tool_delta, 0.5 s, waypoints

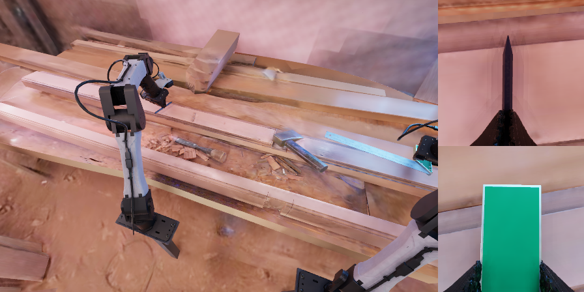R 675 552 370, 29 91 29, 83 -9 -55, 40. L -250 632 714, 21 96 20, 88 -9 -46, 6. Camera 742, 1 80 60, 100 -1 0

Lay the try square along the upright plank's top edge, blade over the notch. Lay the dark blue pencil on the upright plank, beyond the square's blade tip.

R503504481500500500460 L512497465503507502494
